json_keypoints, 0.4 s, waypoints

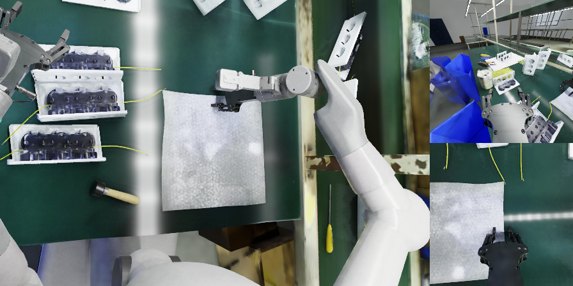R 474 -105 16, -7 40 -91, 99 17 0, 35. L 465 311 223, 93 -29 -23, -30 -96 0, 70. Camera 257 251 851, 10 -40 -91, 14 -90 41
{"right": {"points": [482.0, -152.9, 125.4, 446.5, -109.7, 15.7, 501.0, -100.1, 15.7]}, "left": {"points": [353.5, 345.2, 251.5, 451.6, 267.6, 223.3, 478.3, 353.9, 223.3]}}

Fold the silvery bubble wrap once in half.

{"right": {"points": [482.6, -152.5, 122.5, 446.8, -109.4, 12.8, 501.5, -99.9, 12.8]}}
